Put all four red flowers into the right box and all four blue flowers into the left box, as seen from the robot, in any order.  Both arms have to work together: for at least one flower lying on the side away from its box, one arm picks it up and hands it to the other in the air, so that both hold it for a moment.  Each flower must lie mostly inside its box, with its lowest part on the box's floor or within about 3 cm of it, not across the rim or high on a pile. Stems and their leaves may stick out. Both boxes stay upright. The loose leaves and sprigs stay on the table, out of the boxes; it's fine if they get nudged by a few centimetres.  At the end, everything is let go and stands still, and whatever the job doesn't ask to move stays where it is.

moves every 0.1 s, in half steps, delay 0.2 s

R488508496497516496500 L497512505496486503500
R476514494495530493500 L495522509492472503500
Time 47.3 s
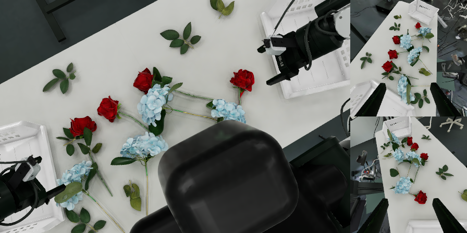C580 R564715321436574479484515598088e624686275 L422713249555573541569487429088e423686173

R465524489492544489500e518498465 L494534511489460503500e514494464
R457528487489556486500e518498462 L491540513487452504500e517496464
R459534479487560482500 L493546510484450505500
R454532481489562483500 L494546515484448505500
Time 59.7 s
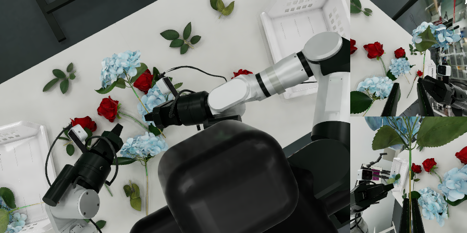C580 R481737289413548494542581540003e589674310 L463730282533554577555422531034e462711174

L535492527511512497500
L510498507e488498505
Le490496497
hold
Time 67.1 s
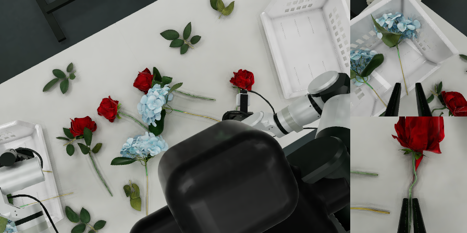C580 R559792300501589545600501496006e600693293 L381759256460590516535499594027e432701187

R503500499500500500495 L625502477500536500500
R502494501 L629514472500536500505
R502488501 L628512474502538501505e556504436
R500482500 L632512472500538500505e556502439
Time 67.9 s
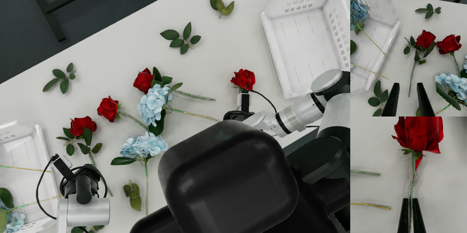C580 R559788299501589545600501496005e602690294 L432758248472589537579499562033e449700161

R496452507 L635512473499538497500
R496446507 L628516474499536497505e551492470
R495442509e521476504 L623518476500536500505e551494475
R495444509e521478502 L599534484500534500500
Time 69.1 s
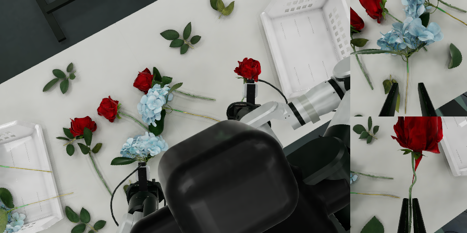C580 R558765301501589545600501496005e609678299 L479773241497588547600500506037e459699154

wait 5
R523492521499502497495 L500516504
R548484543 L498532508500502500500
R575472568501504498495 L499544511500504500494
R592468579500506496495 L498552512500506500494
R603464592501508494495 L500548509500504500494
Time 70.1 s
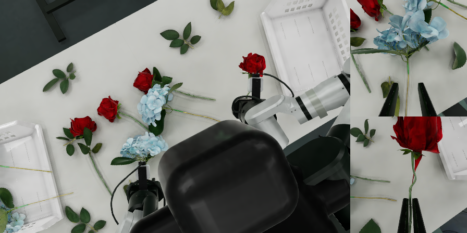C580 R564763307502590544600500496005e613671299 L478777242497588547600500505036e459700156

R606464596503508495495e546404477 L499542506
R609468597503508495495e536420474 L500530504
R613478590500508496495 L501520503499502502500
R612488592500508496495 L501508503500502500469
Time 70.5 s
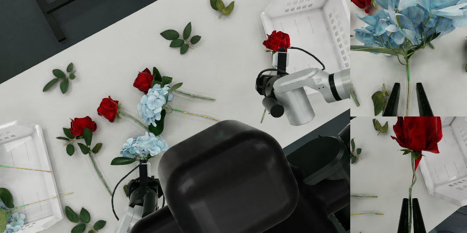C580 R583757324505590543600498492005e622652297 L478787243499588547600500503030e459703160

R612496592501508494495 L502502501500502500469
R608502592501508494495 L500500500500500500484
R606506591500506496495
R587522579499506497495
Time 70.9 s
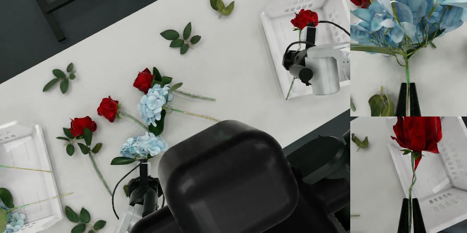C580 R605755342510591541599495488005e624644294 L478788244499588547600500502004e459704161

R572538565501506498495
R540566541 L500480500
R525586522e478592507 L499460502497500501496
R504602505e473604500 L497428505496500500496
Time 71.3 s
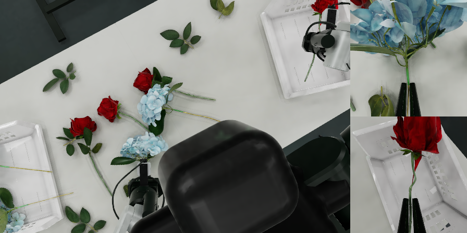C580 R623761358513590541599493484005e622652297 L478788244499588547600500502004e459704161

R506608492 L494404511494500499496
R500594491 L493384517489502499496e491502509
R499576493 L491372522487502500496e497518528
R496550500 L492384523491498500496
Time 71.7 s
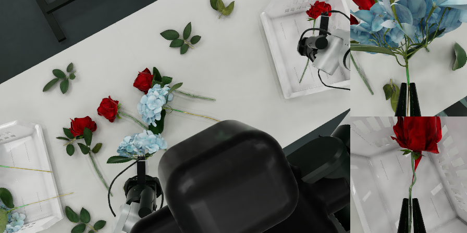C580 R625780360513590541599493484005e616670298 L477772244499591541600500502004e456703161

R496534500 L493402521494500499496
R499516502 L498448512
R500506500 L499482511
R504502497
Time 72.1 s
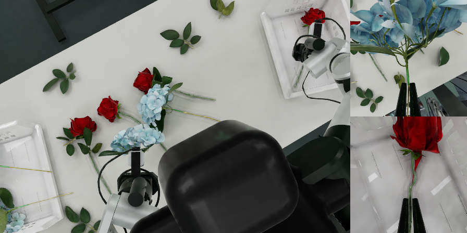C580 R624790359513590541599493485005e609680297 L476751247499594533600500502004e455707167

R504502497
R504502497
hold
hold
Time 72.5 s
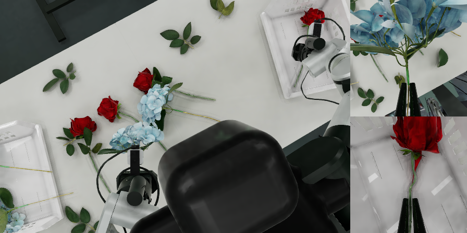C580 R624790360513590541599493484005e608681297 L475750248499594534600500502004e455707169

hold
hold
hold
R500500500498502499523 L473498495500488500496
R500500500498502499523 L446494490498478499496
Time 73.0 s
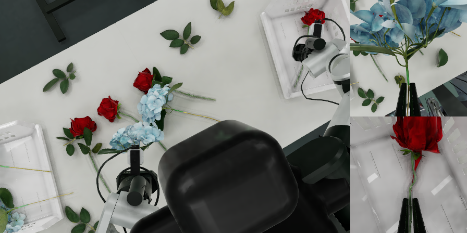C580 R625790359513590541598493484005e608681297 L475750248499594534600500502004e455707168

R496498503500500500516 L421492484498466499496
R496498503 L404488482498458499496
R498482495 L396488480496454498496
R499476493500498500500 L435492486497474501496
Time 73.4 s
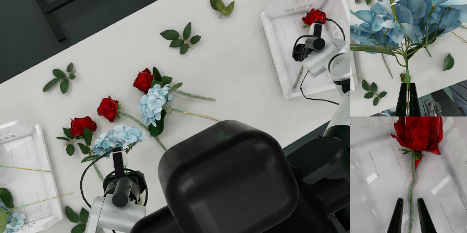C580 R625790359514591540598493483027e609681297 L464749246494594532598499521004e454705166

R500458491501494498500 L433494486497472501496
R490426479502488501500 L411492481496460498496
R486400470502480501500 L388490478497452501496
R482388466502472501500 L389494479498452499496e469484500
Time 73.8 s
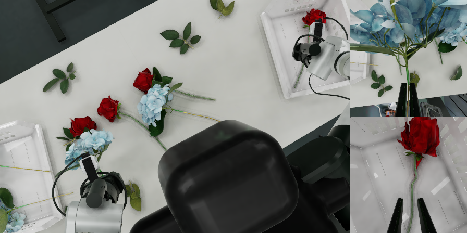C580 R622784357511590541599493487027e615672297 L448747243488595528590498544004e451703163

R469386459503466504500 L389498479496454498496e462484503
R450408454503462504500 L387500479496454500496
R434432445504460502500 L389502479496452498496
R408470434503460504500 L392504478498454499496
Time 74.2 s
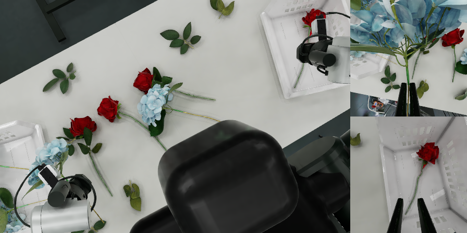C580 R615762350499590544600496509027e626651292 L425746238481596520569499572004e446701164

R397494429501460503500 L390506477498452499496e457484518
R383508426502460505506 L404516482496458498496e458482516
R378510427503460506506e512540486 L413524484496466500496
R376512427502460505505e509554487 L445544489498476499496
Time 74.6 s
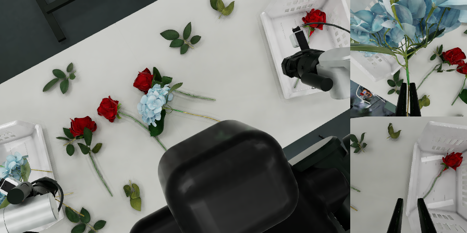C580 R595755338484588544592498539028e628644289 L403748233477597511541499591004e441700168

R380516422499462506500 L463558492500484500496
R376514427501460507500 L485578494500492500496
R370508430503458508500 L495586497
R370506430503458508500 L504584497
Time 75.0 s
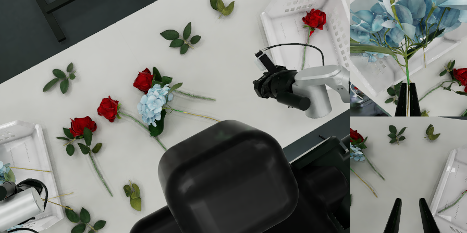C580 R570758323468587538576499565034e629654288 L392758232476597507527500596004e439700172

R370508430503460508500 L501576498
R374514435503460508505e462586503 L501560498
R378518436501460507505e455584504 L501548498
R405536453501464507500 L500534500
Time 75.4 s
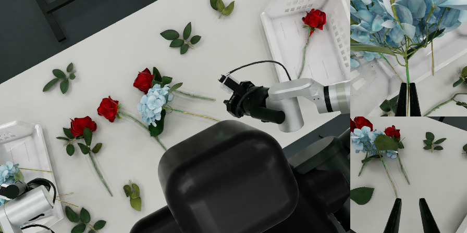C580 R544761308454585528551499586035e623668290 L392774231476597507526500597004e442704175

R424550468503464508500 L501522498
R458560485503472504500 L498510499
R474560493501476503500 L498504499
R490536502502488501500
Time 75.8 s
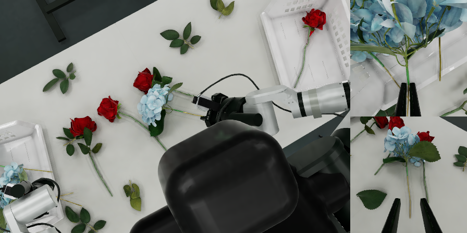C580 R526769299444582515526500597038e615681292 L393780231476597506526500597004e443705176

R496508503
hold
hold
hold
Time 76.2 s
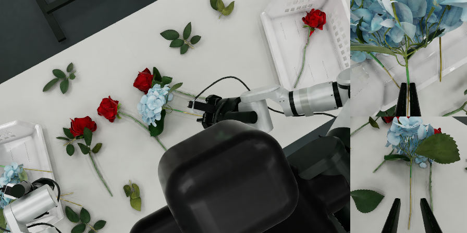C580 R524775299443581511518499598038e610685293 L392780231476597506526500597004e443705177

hold
R493516501498498499500 L500500500500500500524
R487532504 L500500500500500500524
R480544508499498502494 L500500500500500500517
R477550506499498502494
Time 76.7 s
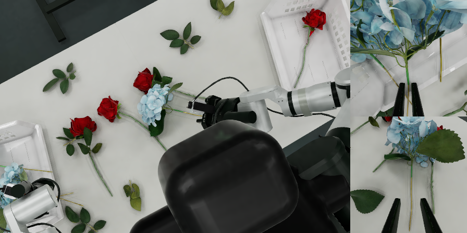C580 R523777299443581510517500598038e609686293 L392780231476597506526500597017e443705176

R482548504500498500494 L505484498
R483542502 L510468498
R490530502 L516450499504502497500
R496520500 L524438501507506495500
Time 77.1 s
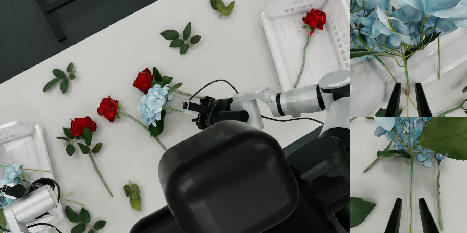C580 R520787300442581509516500599031e603691292 L393778231476597506526500596026e444705175

R499510502500500500469 L533428506514510494500
R500504500500500500469 L542422510517514493500
R500500500500500500484 L549426519520516492500
L553430528522518491500
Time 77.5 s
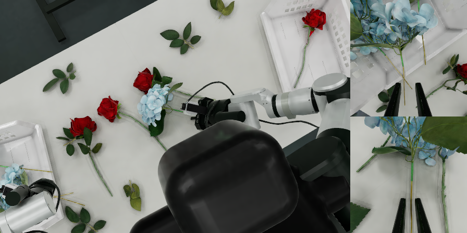C580 R519790300442581509516500599010e601694292 L400765233480597515532492595026e444702169

L560440536523518490500
L565450545523518490500
R500484500 L570458552523518490500
R500466500499500497497 L570462557523518490500
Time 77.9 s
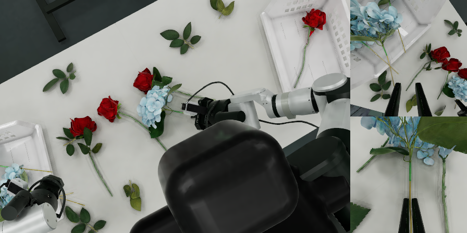C580 R519790300442581509516500599004e601693292 L412752240490594533543474587026e447700163

R499434502498500495497 L573464558524520488500
R498410504498498490497 L574462561526520489500e523520516
R491392504496502491497 L572464560525518491500e524522519
R485384503492506494497e515446528 L574464561524518488500
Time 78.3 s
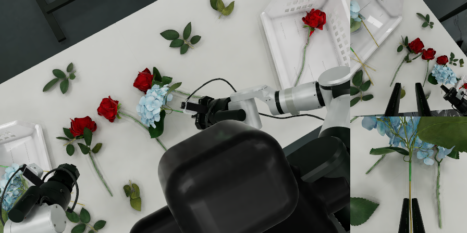C580 R519781299445583508516501599004e603688295 L427744251503587549551456574026e450702164

R463394497481514506497e511468513 L577468560524520488500
R446410490472524515497 L576470562523520490500
R434430484462532525497 L577474560523518490505
R420440481457538536497 L578476563524518488505
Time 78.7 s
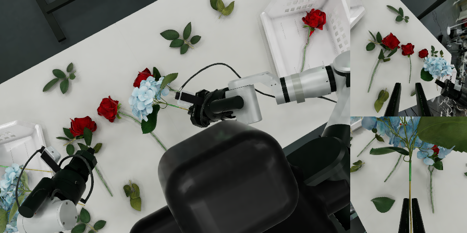C580 R514760298446584503525513596004e605679301 L442737264518576562556440557026e454707168

R422450477453542539497 L579480561524520488505
R421452475451542538497 L579480561524520488500
R423454476454540537497 L576480558523518487500
R424456476457540536497e488590419 L574480557522518489500
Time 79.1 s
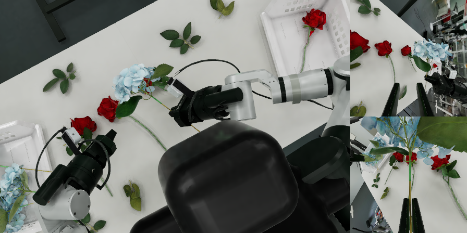C580 R498747294426567496542550576004e605684297 L458733277532562571558427537032e458710174

R439464479462534530497e483582419 L561484547518514491500
R449472480467526524497 L549486539515512492500e489504521
R473486491485514512497 L527492521507506495500e482498509
R493496496495504504497 L509500505
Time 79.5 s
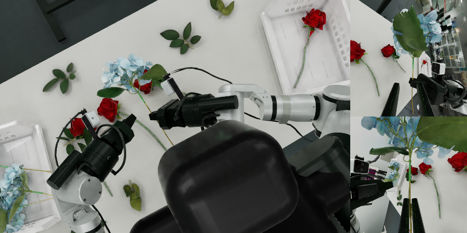C580 R483738290412547500542578546004e602698285 L472729288545548575555419519033e461713181

L501500498
hold
hold
hold
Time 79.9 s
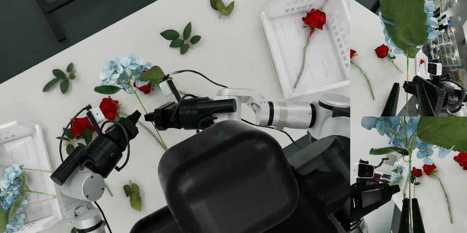C580 R481736289410544502541582540003e601702281 L474728290547546575554418517033e459713182

L508510515
L517520532
L526524541
L528526542e491502531
L523522534e481500524
L517518524
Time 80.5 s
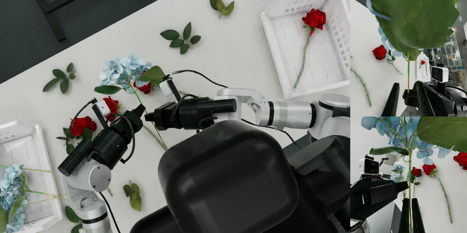C580 R481736289410544502541582540003e601702281 L477732296546546576554418517033e460714187

L509510514502500501466
L504502505502500501466
L502500501500500500481
hold
